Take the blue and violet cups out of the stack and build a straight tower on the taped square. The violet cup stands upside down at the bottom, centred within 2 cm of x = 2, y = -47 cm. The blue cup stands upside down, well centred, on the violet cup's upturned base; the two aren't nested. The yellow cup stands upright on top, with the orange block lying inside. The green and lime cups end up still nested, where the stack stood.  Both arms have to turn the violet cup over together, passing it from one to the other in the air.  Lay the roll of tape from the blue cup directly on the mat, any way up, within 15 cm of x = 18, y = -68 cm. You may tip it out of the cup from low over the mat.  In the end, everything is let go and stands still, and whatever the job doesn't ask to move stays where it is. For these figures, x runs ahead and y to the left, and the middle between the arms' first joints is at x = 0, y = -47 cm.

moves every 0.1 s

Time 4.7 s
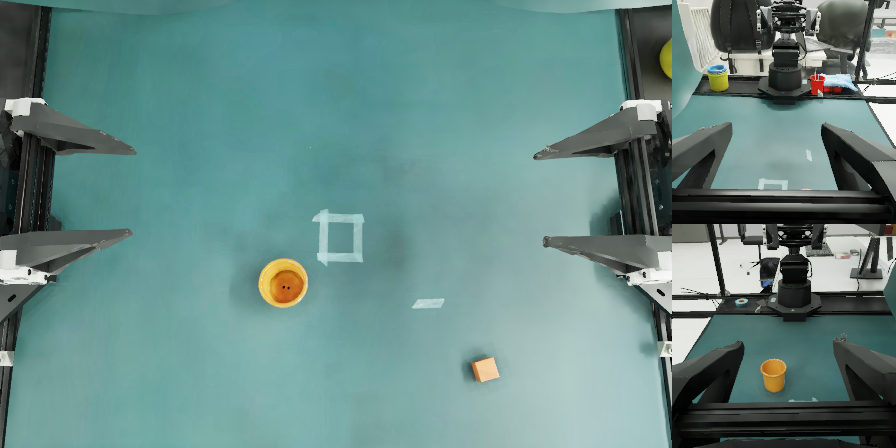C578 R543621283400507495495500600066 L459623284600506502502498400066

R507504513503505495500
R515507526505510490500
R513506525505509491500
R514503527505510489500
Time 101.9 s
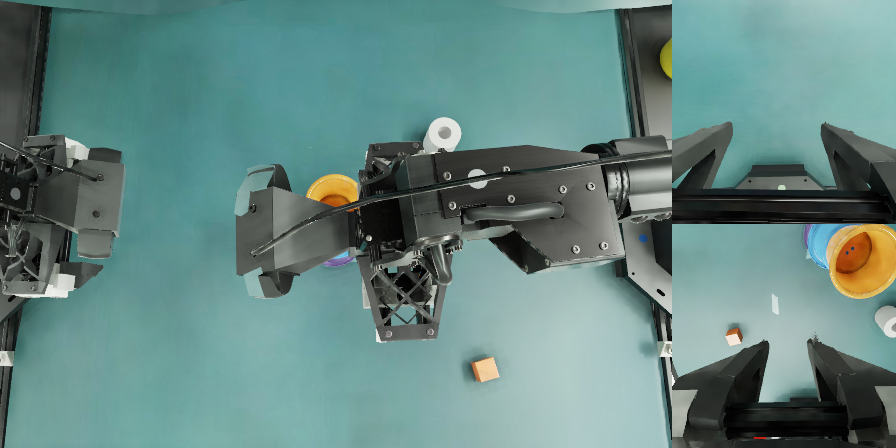C578 R514635272502600500496500600031 L436659282523597498498498400065

R527507481500495499516
R532507476500494499509
R522506482500496499500
R522507481500496499500
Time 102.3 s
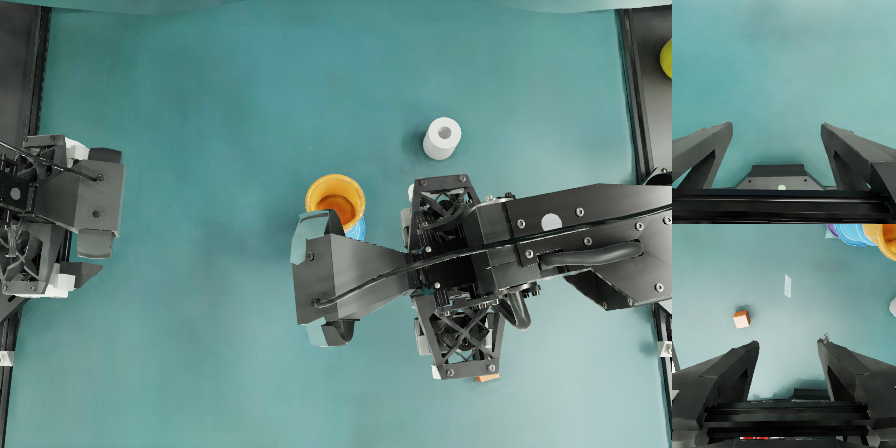C578 R524635265501600500490500600043 L436659282523597498498498400065

R526509480500496499500
R531509476500494498500
R521508481500495498500
R522509483500496498500
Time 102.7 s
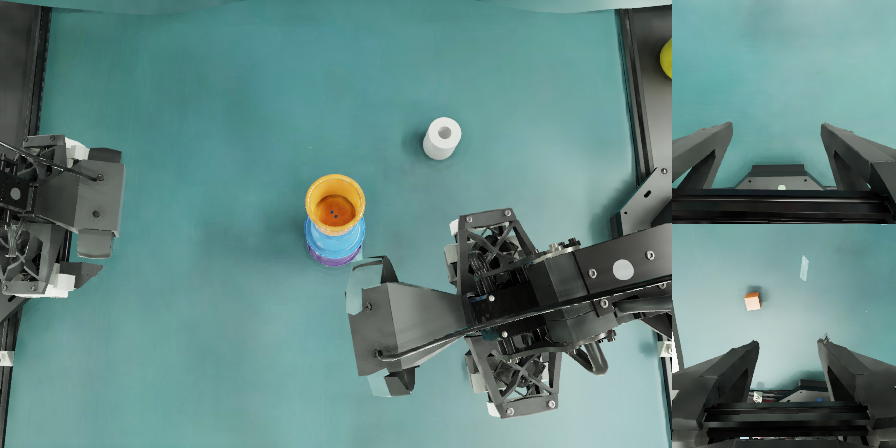C578 R533636259501600500484500599043 L436659282523597498498498400065

R526510481500496498500
R532510476500494498500
R522509481500495498500
R520516483500496498500
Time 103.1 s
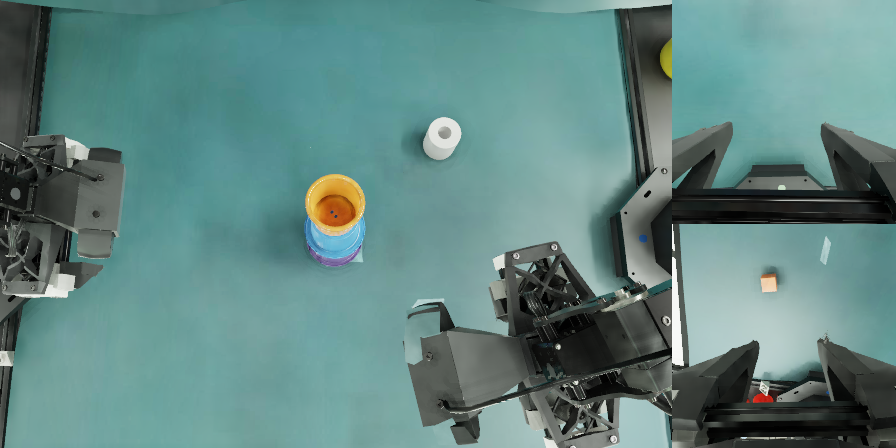C578 R542637252501600499478501598043 L436659282523597498498498400065

R522523483501496498500
R526527480501495498500
R520535483501496498500
R511542491501498498500
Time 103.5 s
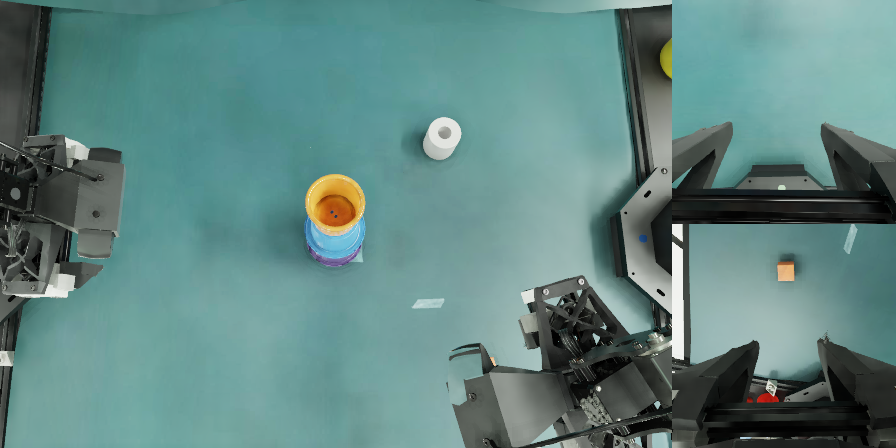C578 R550644247501600499474501596043 L436659282523597498498498400065

R506548496
R504536498
R502538498502499497500
R501544499502499497500
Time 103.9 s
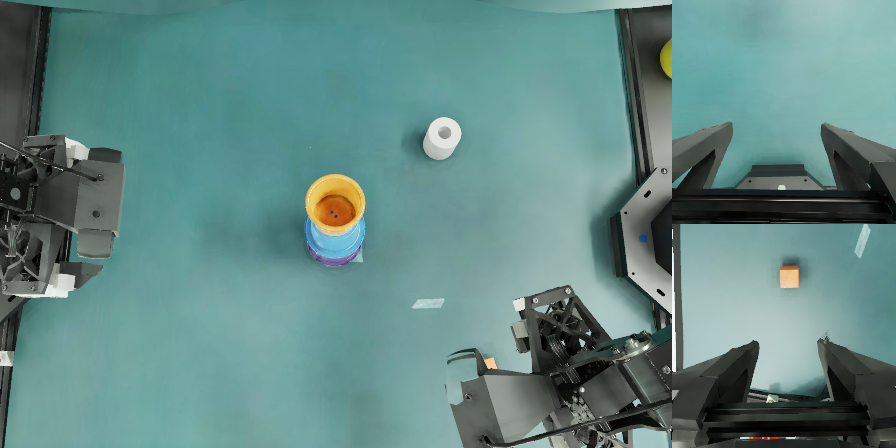C578 R551655246500600498473502596043 L436659282523597498498498400065

R501548499502500497500
R501539500502500497500
R502534500502500497500
R502532501502500497500
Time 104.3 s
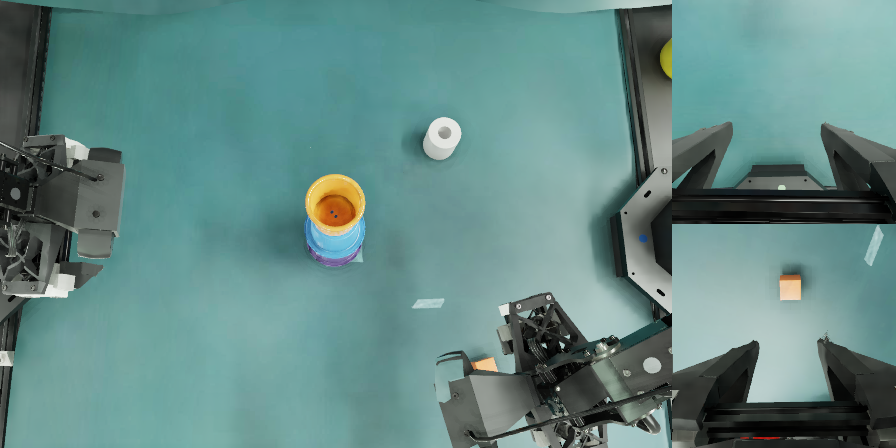C578 R551665246500600498473502596043 L436659282523597498498498400065

R502531502502500497500
R502528501502500497500
R502524501501500497500
R503522501502500497500
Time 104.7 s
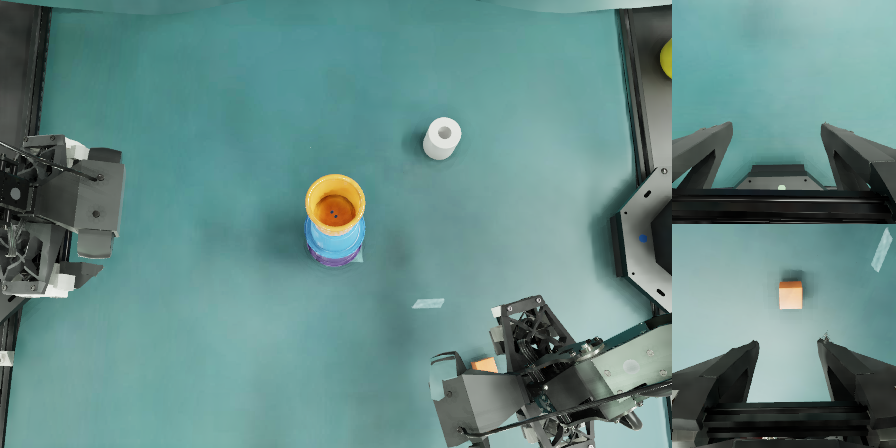C578 R550671246500600498473502596043 L436659282523597498498498400065

R503520501502500497500
R503520501502500496500
R503520502502500496500
R503520502502500497500
